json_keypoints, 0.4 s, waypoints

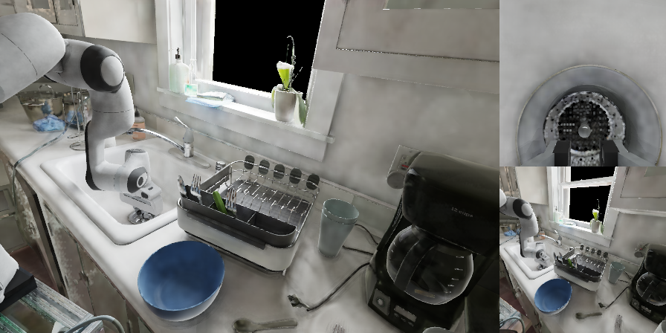R 508 85 -179, -1 0 -100, 0 -100 0, 21. Camera -109 -601 483, 85 32 -42, 40 -91 11
{"arm": {"points": [509.3, 85.9, -59.1, 507.8, 105.9, -179.2, 507.8, 64.8, -179.0]}}

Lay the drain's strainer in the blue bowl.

{"arm": {"points": [510.6, 86.1, -91.3, 509.6, 107.5, -211.3, 509.5, 63.6, -211.2]}}
